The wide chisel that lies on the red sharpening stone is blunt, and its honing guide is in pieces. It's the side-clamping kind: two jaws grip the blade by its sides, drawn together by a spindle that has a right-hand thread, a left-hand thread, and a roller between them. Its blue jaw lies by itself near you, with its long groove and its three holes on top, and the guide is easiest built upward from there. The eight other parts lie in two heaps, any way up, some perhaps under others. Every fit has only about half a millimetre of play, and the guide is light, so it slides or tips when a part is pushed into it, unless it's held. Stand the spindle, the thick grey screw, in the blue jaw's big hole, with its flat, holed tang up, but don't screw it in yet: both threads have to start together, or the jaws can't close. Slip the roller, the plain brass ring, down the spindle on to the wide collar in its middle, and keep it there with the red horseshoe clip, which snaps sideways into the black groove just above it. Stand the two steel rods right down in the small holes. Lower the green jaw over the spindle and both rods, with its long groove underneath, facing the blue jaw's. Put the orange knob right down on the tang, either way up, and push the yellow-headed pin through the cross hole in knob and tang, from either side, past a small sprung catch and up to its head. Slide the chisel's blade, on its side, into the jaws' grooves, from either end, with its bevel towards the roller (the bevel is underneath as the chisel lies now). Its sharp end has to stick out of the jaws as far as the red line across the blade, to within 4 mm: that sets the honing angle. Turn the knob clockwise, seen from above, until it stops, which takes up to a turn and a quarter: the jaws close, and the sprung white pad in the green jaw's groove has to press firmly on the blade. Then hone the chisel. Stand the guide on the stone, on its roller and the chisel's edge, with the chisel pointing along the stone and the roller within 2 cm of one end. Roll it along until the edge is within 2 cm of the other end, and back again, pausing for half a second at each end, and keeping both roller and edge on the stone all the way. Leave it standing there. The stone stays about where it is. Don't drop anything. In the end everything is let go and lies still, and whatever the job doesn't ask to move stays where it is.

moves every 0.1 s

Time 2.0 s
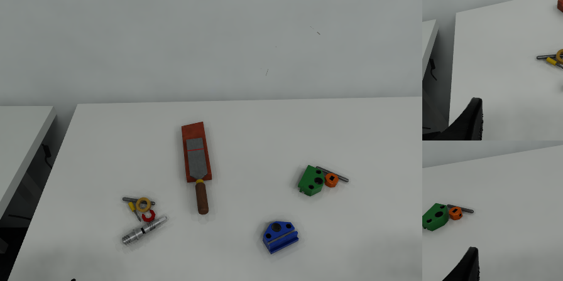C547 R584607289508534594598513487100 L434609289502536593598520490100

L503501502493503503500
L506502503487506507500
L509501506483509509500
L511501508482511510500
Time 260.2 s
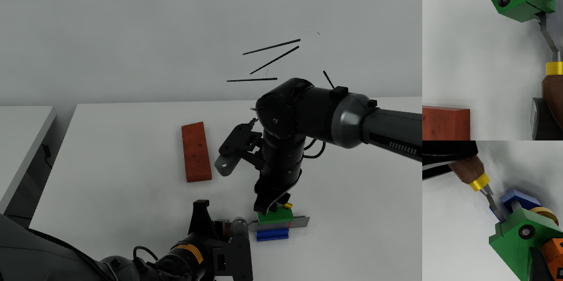C547 R521624324501600500560499580026 L500637320541562567506571430021

R500501499498571501490
R500501499498572501490
R499501500498572501490
R498501501498572501490
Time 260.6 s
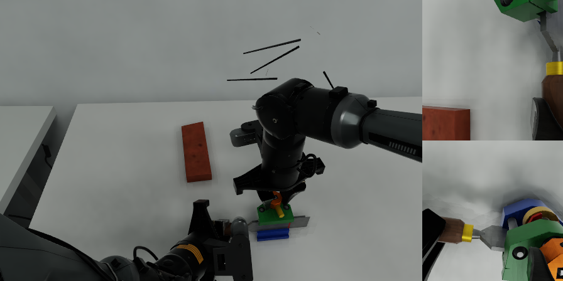C547 R521624324501600500599499515026 L500637320541562567506571430021

R498501501499571502490
R499501501499572502490
R499501501499559501490
R500501500498547501490
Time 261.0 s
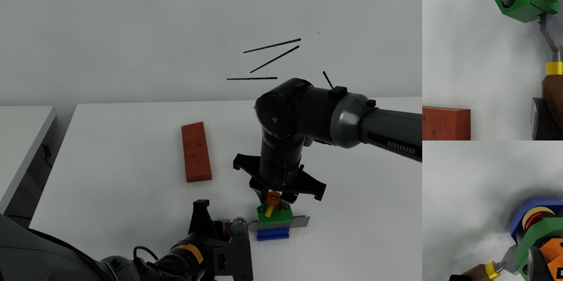C547 R521624324501600500586499448026 L500637320541562567506571430021

R500500500498537501490
R500500501499533501490
R499500501499532502490
R499500501499532502490
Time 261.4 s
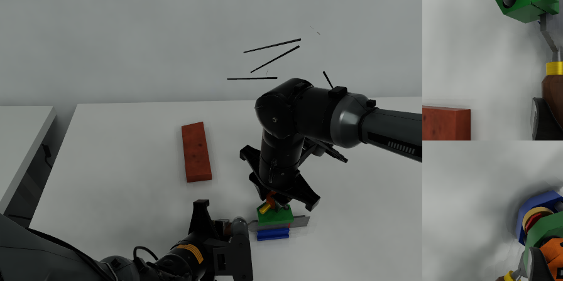C547 R521624324501600500564499423026 L500637320541562567506571430021

R500500501499532502490
R500500500498533501490
R500500500498533501490
R500500500499533501490
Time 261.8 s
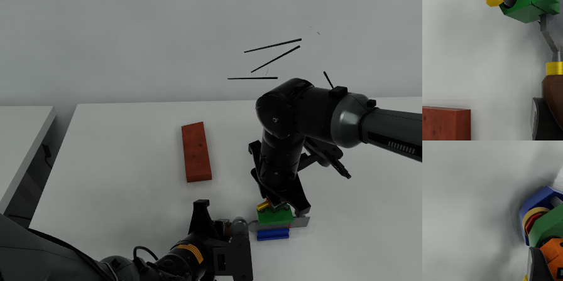C547 R521624324501600500539499408026 L500637320541562567505571430021

R500500500500500500490
R500500500500500500490
hold
hold
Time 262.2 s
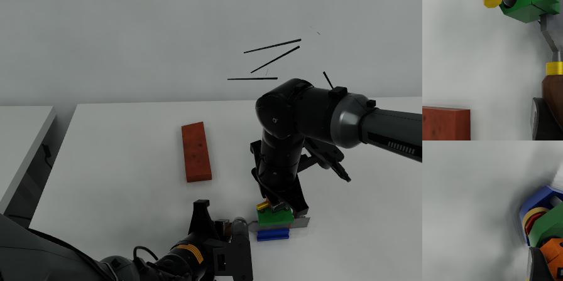C547 R521624324501600500537499407026 L500637320541562567505571430021

hold
R500500500500501500514
R500500500500501500511
R500500500500501500509
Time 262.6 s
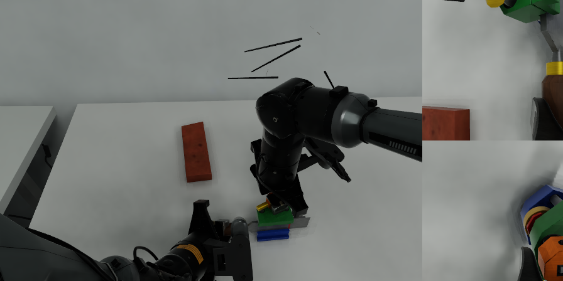C547 R520624324500600500536500407036 L500637320541562567505571430021

hold
R500502499
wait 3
R492490496502500503500
R484478492505499506500
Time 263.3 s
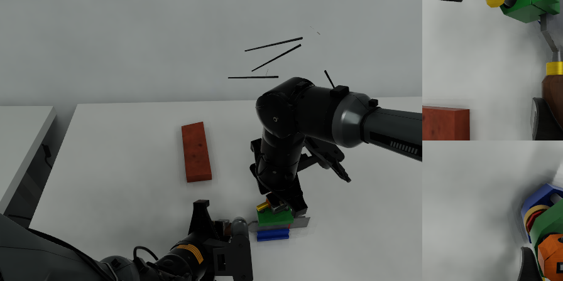C547 R520623324499600502536502407036 L500637320541562567506571430021

R485479492505499506500
R494483493507494508500
R505489494509490510500
R510494494512485511500 L499485501499498498490
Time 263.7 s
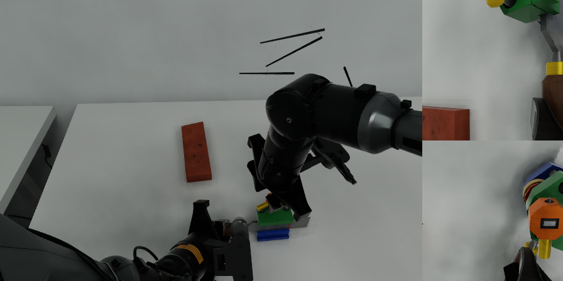C547 R518617321490599509541513410036 L500637319541563566506571430021

R512496497514483511500 L498470502497497497490
R512498498516483509500 L497470504493492492490
R511499498517483509500 L499470510492488486490
R511498498518483507500 L501473516491484482490
